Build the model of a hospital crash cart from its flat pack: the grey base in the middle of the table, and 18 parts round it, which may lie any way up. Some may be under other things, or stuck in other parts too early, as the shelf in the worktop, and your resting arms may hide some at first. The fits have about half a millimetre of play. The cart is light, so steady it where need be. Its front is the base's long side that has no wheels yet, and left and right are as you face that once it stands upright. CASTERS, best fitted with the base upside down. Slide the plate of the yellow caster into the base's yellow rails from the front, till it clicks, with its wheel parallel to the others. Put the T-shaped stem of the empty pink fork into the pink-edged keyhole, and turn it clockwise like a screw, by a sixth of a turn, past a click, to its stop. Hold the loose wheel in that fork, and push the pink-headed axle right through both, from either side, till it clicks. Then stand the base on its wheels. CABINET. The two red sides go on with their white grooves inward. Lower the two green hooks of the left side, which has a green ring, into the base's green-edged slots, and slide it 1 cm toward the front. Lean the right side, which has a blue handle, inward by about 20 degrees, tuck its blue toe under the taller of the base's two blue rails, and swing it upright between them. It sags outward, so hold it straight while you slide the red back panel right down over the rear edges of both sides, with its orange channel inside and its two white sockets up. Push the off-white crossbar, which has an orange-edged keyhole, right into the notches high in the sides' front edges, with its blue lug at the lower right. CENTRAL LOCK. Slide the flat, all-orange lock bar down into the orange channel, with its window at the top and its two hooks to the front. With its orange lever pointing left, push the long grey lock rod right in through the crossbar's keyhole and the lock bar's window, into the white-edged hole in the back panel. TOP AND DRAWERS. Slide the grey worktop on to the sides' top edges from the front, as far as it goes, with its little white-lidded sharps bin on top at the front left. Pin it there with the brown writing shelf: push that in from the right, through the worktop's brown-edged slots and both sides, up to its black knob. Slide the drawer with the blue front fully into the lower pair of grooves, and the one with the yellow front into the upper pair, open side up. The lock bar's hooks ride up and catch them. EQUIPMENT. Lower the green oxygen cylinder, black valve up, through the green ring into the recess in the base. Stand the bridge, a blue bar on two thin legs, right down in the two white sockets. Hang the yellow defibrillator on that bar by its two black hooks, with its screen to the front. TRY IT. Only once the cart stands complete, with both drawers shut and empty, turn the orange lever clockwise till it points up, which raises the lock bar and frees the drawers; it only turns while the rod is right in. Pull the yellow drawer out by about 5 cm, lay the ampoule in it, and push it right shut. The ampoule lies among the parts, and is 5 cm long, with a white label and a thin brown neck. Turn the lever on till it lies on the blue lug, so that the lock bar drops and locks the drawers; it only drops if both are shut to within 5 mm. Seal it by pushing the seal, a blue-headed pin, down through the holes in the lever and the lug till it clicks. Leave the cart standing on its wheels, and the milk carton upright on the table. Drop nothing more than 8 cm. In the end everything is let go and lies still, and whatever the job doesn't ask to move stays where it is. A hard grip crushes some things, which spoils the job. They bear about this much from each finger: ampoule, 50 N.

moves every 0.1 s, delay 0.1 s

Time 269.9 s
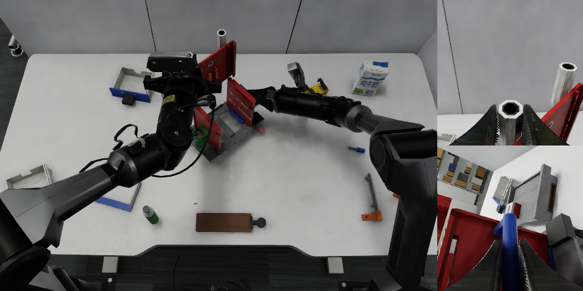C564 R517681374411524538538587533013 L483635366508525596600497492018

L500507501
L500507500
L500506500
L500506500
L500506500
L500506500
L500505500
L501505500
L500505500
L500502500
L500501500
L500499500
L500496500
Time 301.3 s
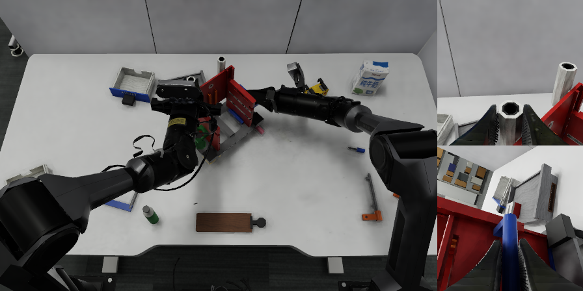C564 R516681374411524538538587533013 L483655366508526596600500492018

L499511500
L498510500
L498509500
L499509500
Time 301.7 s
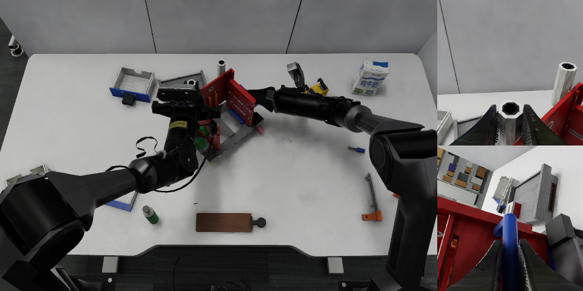C564 R516681374411524538538587533013 L483658366508526596600500491018

L499510500
L499510500
L498509500
L498509500
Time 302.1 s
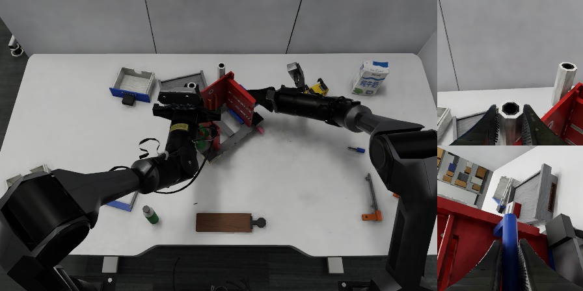C564 R516681374411524538538587533013 L483660366508526596600500491018

L498510500
L498509500
L498509500499499500490
L499508499
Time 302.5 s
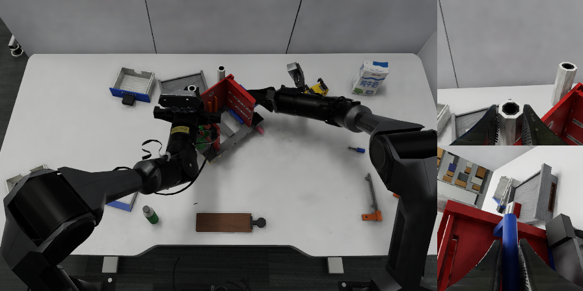C564 R516681374411524538538587533013 L483663366508526596600500491018

L499508499499499501490
L498510499
L498512499498500502490
L498514499497500502490
